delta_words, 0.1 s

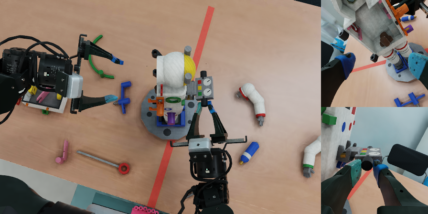R 97 729 241, -7 -23 97, 95 -32 -1, 14. L -96 682 284, 96 27 -4, -19 58 -79, 69. Camera 912, 0 95 31, 100 0 0

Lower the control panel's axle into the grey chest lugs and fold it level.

R right 2 down 3 away 1 tipaway 1 cw 1 tipleft 8 close 14 L right 0 tipaway 0 open 1
